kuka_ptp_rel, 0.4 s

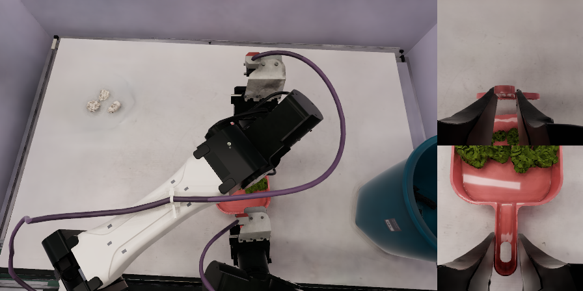R joints 73 83 41 -23 47 55, 182 -65 70, 79 6 -61, 11 -99 4, 25. L joints -53 124 126 -49 -41 -37, 411 -56 237, 84 1 -54, 3 -100 3, 21. Camera 147 2 763, 34 1 -94, 4 -100 1

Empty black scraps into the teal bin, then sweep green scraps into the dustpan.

R: PTP_REL {A1 -0.15, A2 0.14, A3 0.34, A4 -0.40, A5 -0.30, A6 0.08}
R: GRIP(0.0)
L: PTP_REL {A1 0.11, A2 -0.56, A3 -1.04, A4 0.93, A5 0.21, A6 0.29}
L: GRIP(0.0)
